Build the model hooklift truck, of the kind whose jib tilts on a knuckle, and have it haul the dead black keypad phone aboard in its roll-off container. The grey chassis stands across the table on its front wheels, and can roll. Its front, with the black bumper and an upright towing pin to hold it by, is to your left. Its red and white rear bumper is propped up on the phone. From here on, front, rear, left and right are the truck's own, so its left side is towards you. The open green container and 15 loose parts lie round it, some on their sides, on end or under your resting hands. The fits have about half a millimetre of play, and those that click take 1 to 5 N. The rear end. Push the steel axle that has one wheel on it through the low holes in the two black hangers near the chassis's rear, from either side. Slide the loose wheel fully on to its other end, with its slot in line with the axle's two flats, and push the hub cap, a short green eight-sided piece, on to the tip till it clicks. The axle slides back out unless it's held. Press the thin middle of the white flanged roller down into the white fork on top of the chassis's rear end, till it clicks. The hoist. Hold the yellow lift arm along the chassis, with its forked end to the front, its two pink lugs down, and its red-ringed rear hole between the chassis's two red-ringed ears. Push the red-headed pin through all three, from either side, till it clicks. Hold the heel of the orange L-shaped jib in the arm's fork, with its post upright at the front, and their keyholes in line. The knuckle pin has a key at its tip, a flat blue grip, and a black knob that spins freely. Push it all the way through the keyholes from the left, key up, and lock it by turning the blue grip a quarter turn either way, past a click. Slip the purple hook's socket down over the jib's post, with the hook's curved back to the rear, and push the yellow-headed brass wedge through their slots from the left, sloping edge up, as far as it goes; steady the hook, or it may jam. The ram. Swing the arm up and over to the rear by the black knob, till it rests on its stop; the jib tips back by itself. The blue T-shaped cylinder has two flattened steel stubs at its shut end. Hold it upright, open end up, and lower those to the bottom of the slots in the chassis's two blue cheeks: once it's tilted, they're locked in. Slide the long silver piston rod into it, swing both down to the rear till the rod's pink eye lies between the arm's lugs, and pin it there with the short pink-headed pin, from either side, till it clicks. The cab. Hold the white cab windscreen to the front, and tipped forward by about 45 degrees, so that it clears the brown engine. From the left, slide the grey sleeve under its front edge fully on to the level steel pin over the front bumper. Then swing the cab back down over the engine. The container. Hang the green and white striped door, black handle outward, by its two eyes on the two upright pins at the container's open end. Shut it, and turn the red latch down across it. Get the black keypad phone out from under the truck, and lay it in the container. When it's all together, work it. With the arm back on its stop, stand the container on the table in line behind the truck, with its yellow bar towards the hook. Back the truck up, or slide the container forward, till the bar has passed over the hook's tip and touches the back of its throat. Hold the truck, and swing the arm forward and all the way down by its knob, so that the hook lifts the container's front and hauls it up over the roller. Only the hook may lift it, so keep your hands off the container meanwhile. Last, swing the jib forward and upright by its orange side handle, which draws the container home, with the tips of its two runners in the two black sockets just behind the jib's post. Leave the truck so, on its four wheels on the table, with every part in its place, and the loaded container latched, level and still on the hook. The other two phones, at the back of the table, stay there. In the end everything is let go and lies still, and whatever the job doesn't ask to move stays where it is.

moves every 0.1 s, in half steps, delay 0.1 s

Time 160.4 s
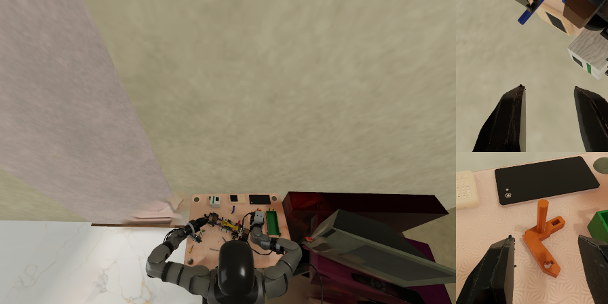C550 R551772352517549585598500480040e577726294 L475757339573533560437566540033e432709279

R507514529502500501480
R510518534502502501488
R509516529
R506512522
R505510518
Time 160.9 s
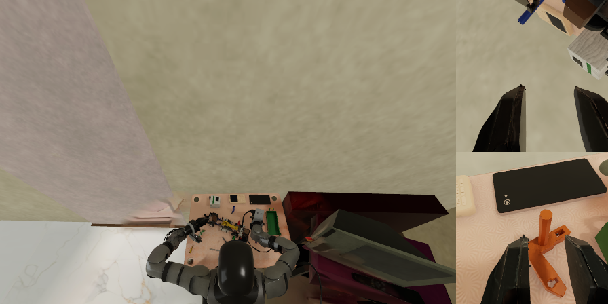C550 R553774358517548586598501480025e575727295 L475757339573533560437566540033e432709279

R504510516
R504510516
R504508516
R504508518
R503506513
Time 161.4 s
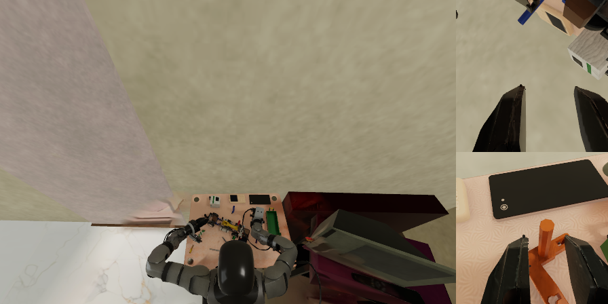C550 R553776361517548586598501480025e573728295 L475757339573533560437566540033e432709279

R502504507
hold
hold
hold
R498502501500500500476 L512496501486500492507
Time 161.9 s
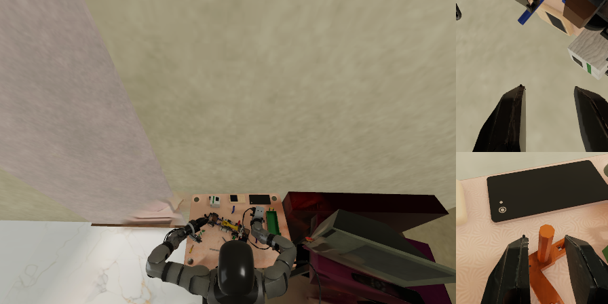C550 R554777362517548586598501480025e572728296 L475757339573533560437566540033e433709279

R499500502500500500476 L524492502473500484507
R499500502500500500489 L532490503462498479500
R500500500500500500492 L534490503460496479500
R501474498499496498492 L536490504458494478500
R499448496499494496492 L538488504458494478500
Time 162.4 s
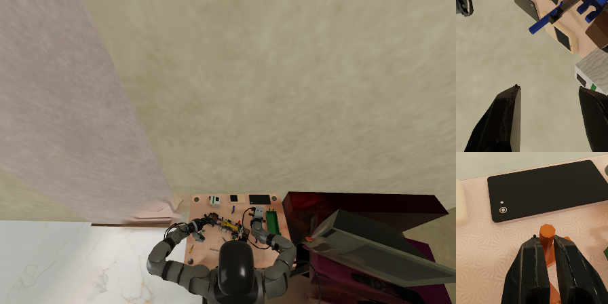C550 R554776362517548586598501480009e573727296 L482755339576538552445581521040e433708281

R489454489499480489492 L538486504458494478500
R480478482500470485492 L538484504458494478500
R480490480501462480492e525488484 L538484504458492480500
R480490482504460478492e523488483 L538482506458492480500
R480488482506460477492 L540480507458492480500
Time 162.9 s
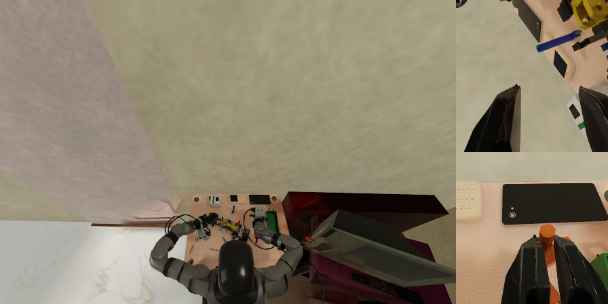C550 R552769359505547588599490500009e579721295 L489753339579544543455589491040e435709286

R480486482508460477492 L540480507458492480500
R480488480509460475492 L540480505457492482500
R480488480509460475492 L538482504455492482500
R480490480511460474492 L538482504455490484500
R482490481511462474492 L538480504457490484500
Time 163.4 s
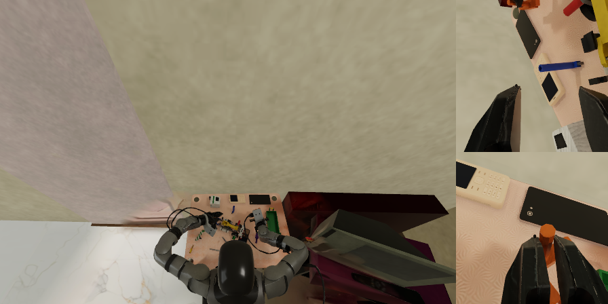C550 R549766356487542590592472527009e582717293 L497751340581548533466585459040e438710291

R482490481513462475492 L540480507456490486500
R483490479515462475492 L540480507456490486500
R483490477515462475492 L539480508456488488500e515512521
R481488478516462478492 L537480508455486490500e516510519
R481488478518464478492 L541474511458486489500
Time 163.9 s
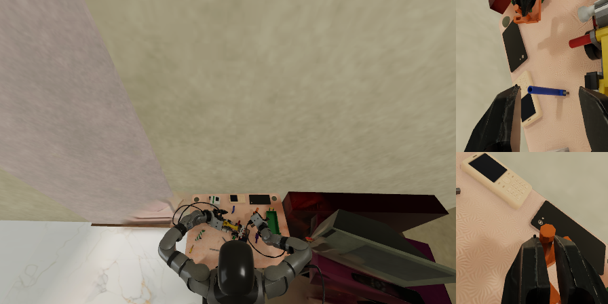C550 R545764353470536588575452546009e584714291 L504749341582553523476567430040e441711295

R483490479521464477492 L541472509459488489500
R485490479521464477492 L542474507459488491500
R487490480523466477492e510500484 L542474507456488492500
R487492478523466477492e508502486 L542476507456486492500
R487490480525468478492 L539476508456486494500
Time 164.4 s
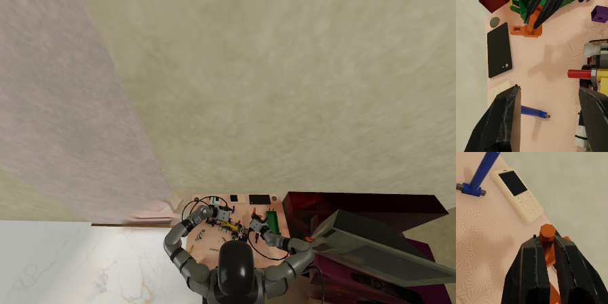C550 R542762348452530583552434554009e586713290 L513746341582556512485541410040e446712301

R486486482527468478492 L537476508458486495500
R487490478527468478492 L537474508460486495500
R492492477529470479492 L537474508459486497500
R492492477530470481492 L537474508459486499500
R489492478530472481492 L525478507474490497500
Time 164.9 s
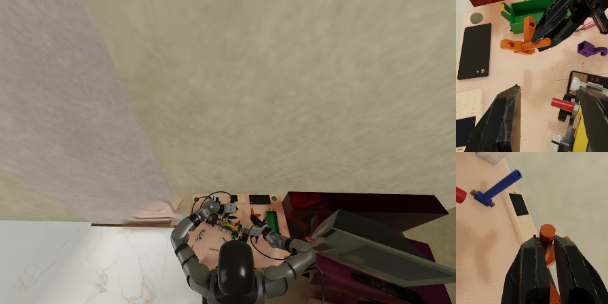C550 R538758345436520574526415545009e586713289 L521744342581559501496507400040e453710306

R490494477530472481492 L513482506488496497500
R488494476532472482492 L507482504
R488494476531472484492 L507484504
R488494476533474484492 L510482503
R487494478533476486492 L510482503503500495500
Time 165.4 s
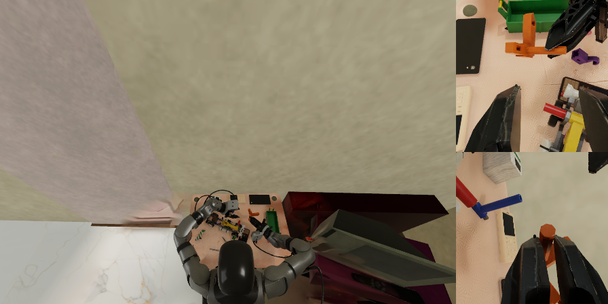C550 R535755341425512565509405528009e586713289 L521743343581559500498504400040e455709307

R494498484522484489492 L508484502
R495500486519486491492 L506490502
R495498486521486491492 L503494503
R497498487521488491492
R495498486523486492492
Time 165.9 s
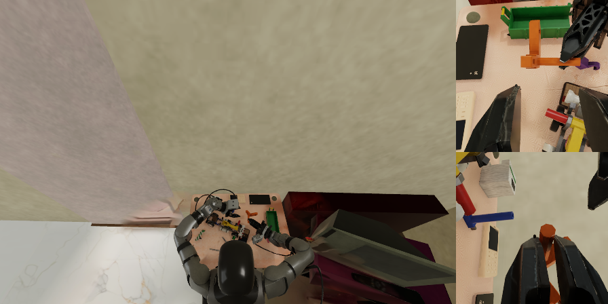C550 R533754338418506556500400509009e586714290 L522742343582557501498504400040e455709308

R495498486525486490492
R495498486523486492492e502510494
R498500491514492495492e502508492
R501500496506498500492
hold
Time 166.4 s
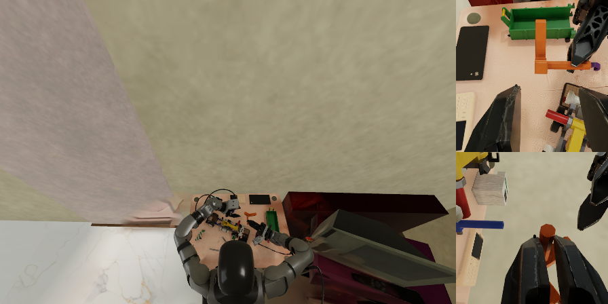C550 R532753336414502551495400497009e585715289 L522742343582557501498505400040e455709308

R503504497
R503504497
R503504497
R501502498
R501502498
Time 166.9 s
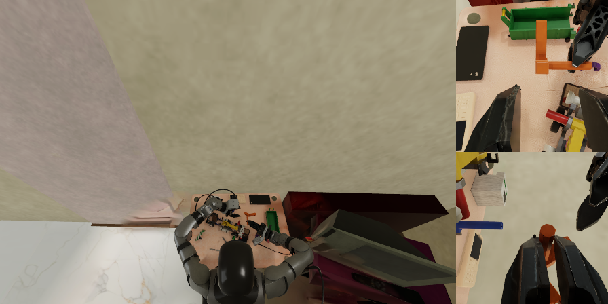C550 R532753336414502551496400497009e586715289 L522742343582557501498505400040e455709308

hold
hold
hold
hold
L514512502500502500487
L524520504500502500487
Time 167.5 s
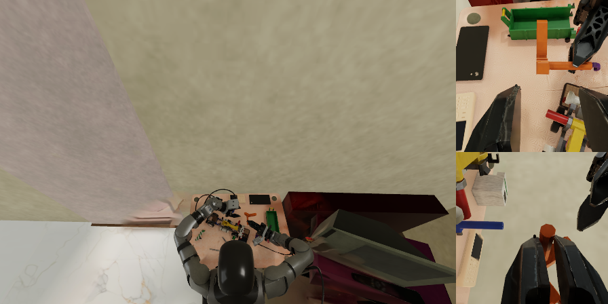C550 R532753336414502551496400497009e586715289 L523742343582557500498504400034e456710308

L525524507501500498493
L516528509
L511524505
L509520505
L506520502
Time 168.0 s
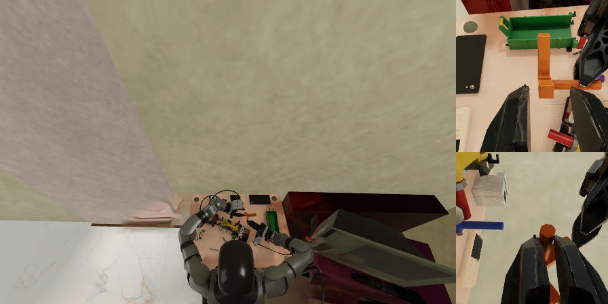C550 R532753336414502551496400497009e586715289 L529744344584555500497504400027e460712310

L508522500
L508522500
L508520500
L504518501
L498514501
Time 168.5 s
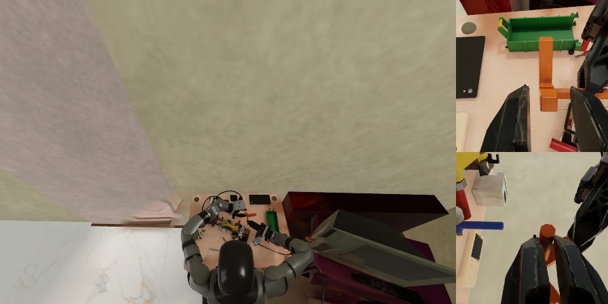C550 R532753336414502551496400498009e586715289 L532746344584555500497504400027e462713310

L496512501
L496512499
L496512499
L496512499
L497508497
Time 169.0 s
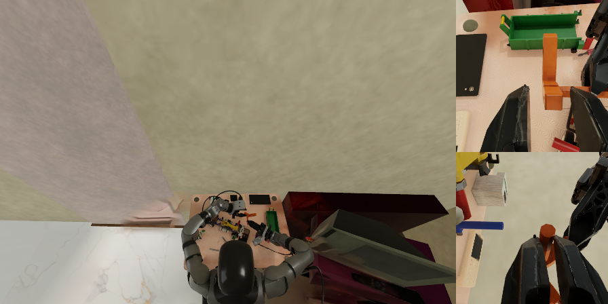C550 R532753336414502551496400497009e586715289 L531748345583556501498504400027e463713310

L499504498
hold
hold
hold
L500500500500502500473
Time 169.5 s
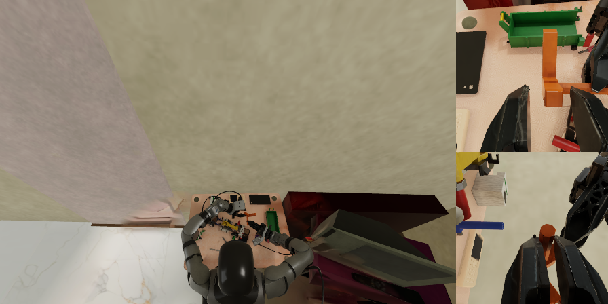C550 R532753336414502551496400497009e586715289 L531748344583556500498504400020e463714310

L500500500500502500472
L499500502500500500487
L500500500500500500489
L499500502500500500489
L499500502500500500489
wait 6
R500500500500500500514
R500500500500500500513
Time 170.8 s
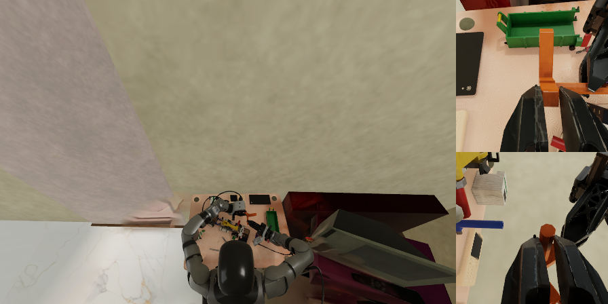C550 R532753336414502551496400497015e586715289 L531748344583556500497504400012e463714310

R500500500501500498510
hold
hold
hold
hold
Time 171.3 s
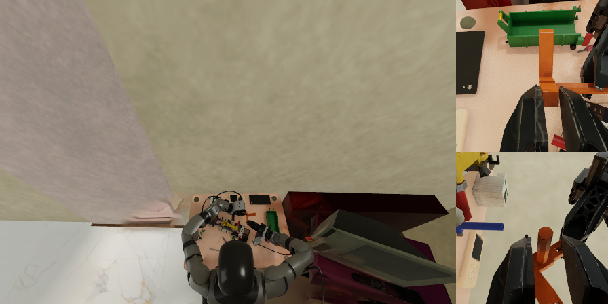C550 R532753336414503551495400498021e586714288 L531748344583556500497504400012e463713310

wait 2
R517500490
R532500480
R535494470495494497524 L476504498503506513490
R526490464488488492524 L452508495506512524490
R503488466483478485514 L434514491506516533490
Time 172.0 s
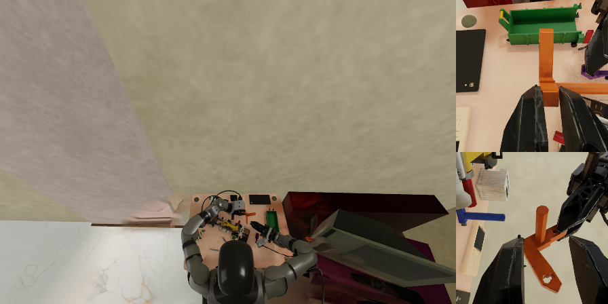C550 R538751332413508548491400499043e588710287 L526748345578563499493507400012e461711310

R483490471480474480500 L433518486505518535490
R474496472480470476500 L431518486505520535490
R476500473480472474500 L431518488505520536490
R476504473483470473500 L429518487505520536490
R476506473485470471500 L429516487503520536490
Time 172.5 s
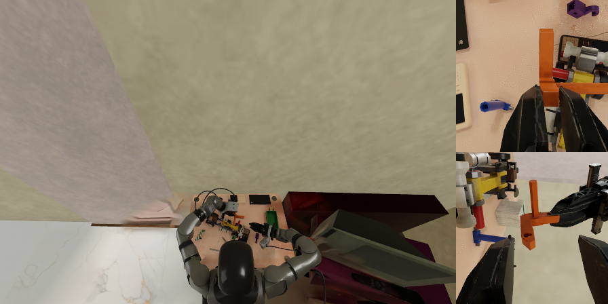C550 R533749327408530526470405505045e588702288 L511750343559581492477507403012e458706309

R476508473490470468500 L429516487503522534490
R476508475492470469500 L430516489501522533490
R474510474494470469500 L432520492502520532490
R476512475496470468500 L435522495500518529490
R475514477503472468500 L445532506501510519490
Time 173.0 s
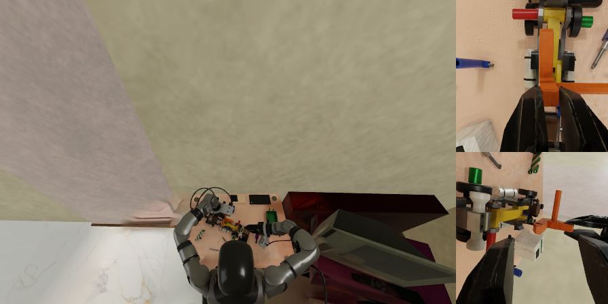C550 R528751323414551506449414500045e585698292 L499753340539591486461502408012e456703308

R475514477504472468500 L455540515499504510490
R475516479508472469500 L470530513
R477516479511472468500 L484516506
R476520481513474468500 L491506502
R476520481517476469500 L494506498
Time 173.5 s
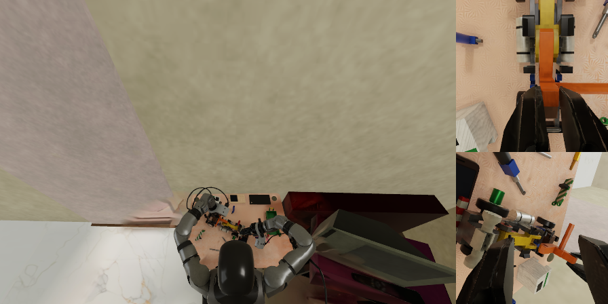C550 R522755318432573493430432478045e581696296 L494757342536592485459502409012e456705308

R474522483520478470500e483504518 L494506498
R474522483522478471500e483506518 L494506498
R471522486526478474500 L494506498
R472524488528478472500 L496504499
R472526488532480475500
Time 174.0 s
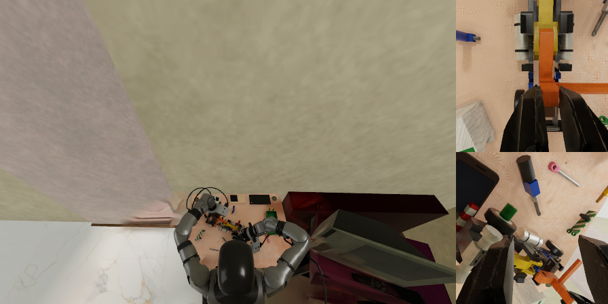C550 R517761313452587497422456456045e576697301 L493758342535592485459501409012e456705308

R472528488533482476500
R474532489535486478500
R475534487535488478500
R478534488536490481500
R480530490533492484500
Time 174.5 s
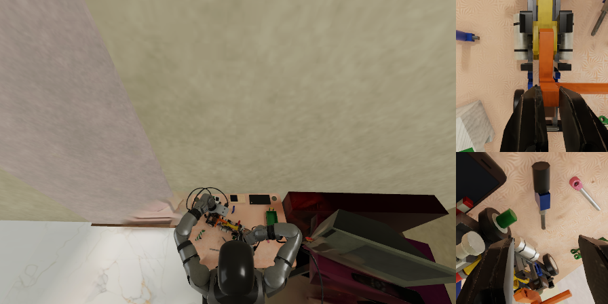C550 R512767310466593514422481440045e570701305 L493758342535592485459500409012e456705308

R485524494526494488500
R488520497519496493500
R490518497516496496500
R491516495513496497500
R491514494511496497500
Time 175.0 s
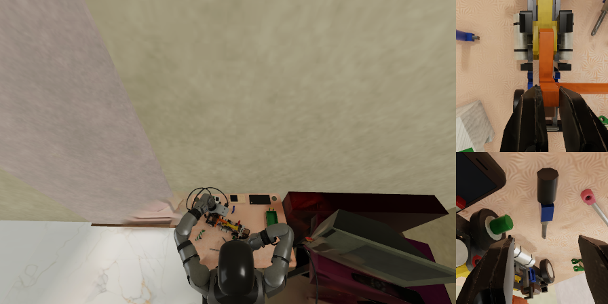C550 R510772309472592528424496436045e564708308 L493758342535592485459500409012e456705308

R491514494511496497500
R489516493509496496500
R491512494507498498500
R495506497
R497502497
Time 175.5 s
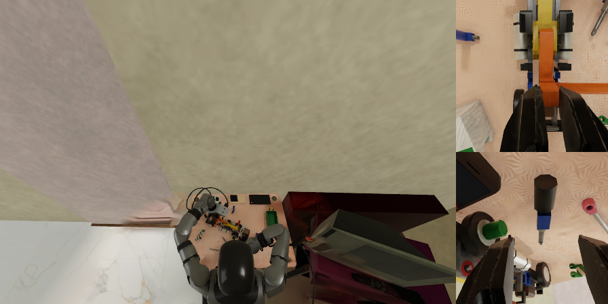C550 R509775309473591533424501435045e562711308 L493758342535592485459500409012e456705308

R495502497
R495502495
R495502495
R497502495
hold
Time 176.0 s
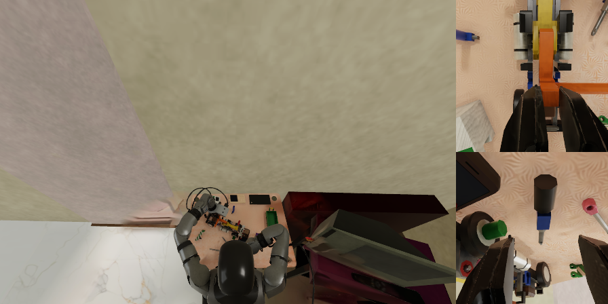C550 R509775308473591533424501435045e562712308 L493758342535592485459500409012e456705308

hold
hold
hold
R494516507500498500482
R491528512500498500482
R490534516502500499490
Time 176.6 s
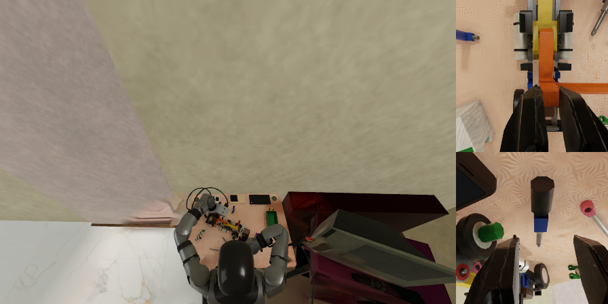C550 R508777309472591532425501434029e561713308 L493758342535592485459500409012e456705308

R494530515
R497522512
R497516512
R495514509
R495514509
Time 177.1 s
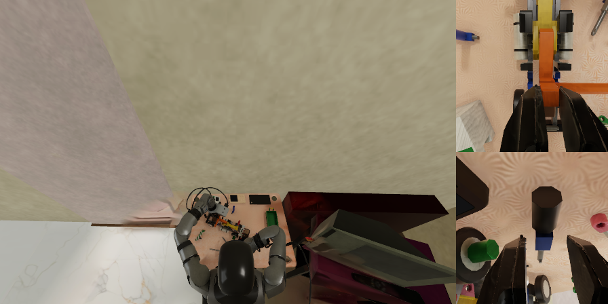C550 R506782311473590533425502434028e558716308 L493758342535592485459500409012e456705308

R495514509
R495516509
R498512508
R500506506
hold
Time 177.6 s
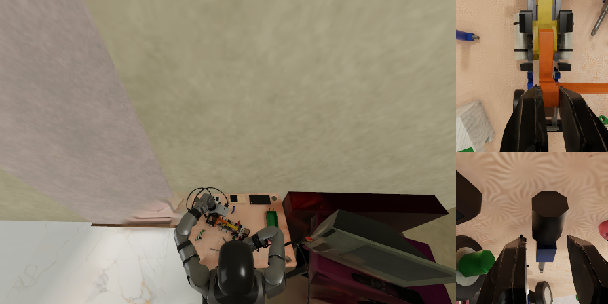C550 R506785312473590534424502435028e557718308 L493758342535592485459500409012e456705308

hold
hold
R500500500500498500472
R500500500500500500472
R500500500500500500486
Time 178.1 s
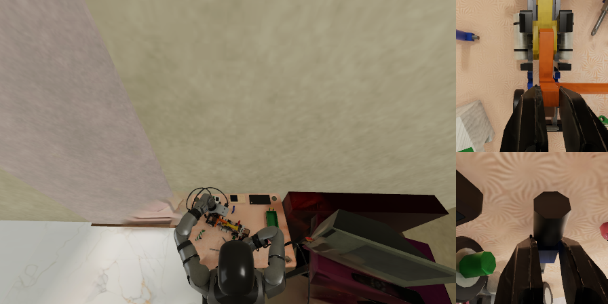C550 R505785312473590533425502434012e557718308 L493758342535592485459500409012e456705308

R502502501500500500489
R500502500500500500489
R500500500500500500489
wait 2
R500472500498504499490
R498444499498508499490
R490440499494522498490
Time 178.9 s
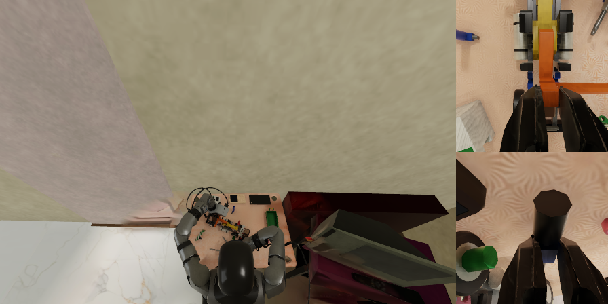C550 R505780313475590535423503436012e556717309 L493758342535592485459500409012e456705308

R482454497492534500490
R479468501492542500490
R480470505494544500490
R482476505494546500490
R483480508496550499490
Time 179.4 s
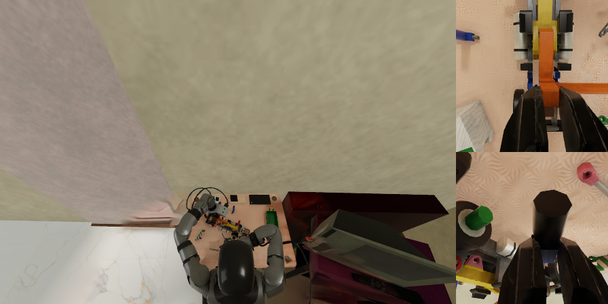C550 R501773313487592536408502461012e551716309 L493758342535592485459500409012e456705308

R481482507496550499490
R483484510498550499490
R483488510500550500490
R483490510500550500490e447490498
R485494510502552501490e444484499
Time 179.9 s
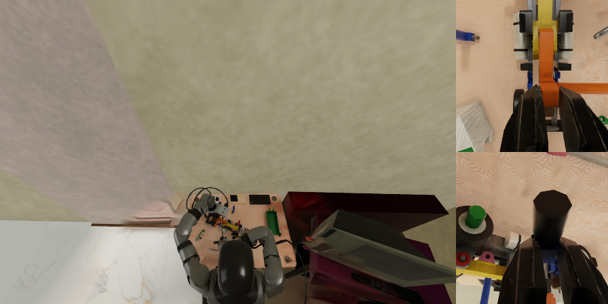C550 R497771314499592538400502492012e543719308 L493758342535592485459500409012e456705308

R487500509502550499490
R490506508502550499490
R489504511504548499490
R488510513506548500490e449496482
R488514513508548500490e446492479
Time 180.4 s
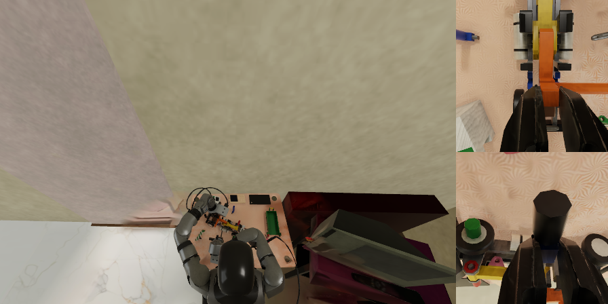C550 R493773316515591539404503529012e531719306 L493758342535592485459500409012e456705308

R494510521506532500490
R503506526502520501490
R505500526500508500490
R500498523e495478505
R499498520e491474504
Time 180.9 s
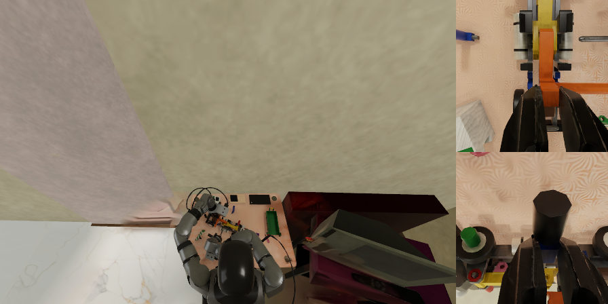C550 R492774319518590539408502539012e526718304 L493758342535592485459500409012e456705308

R502500517
R502502515
R501498513
R501496511
R500496506e494488500
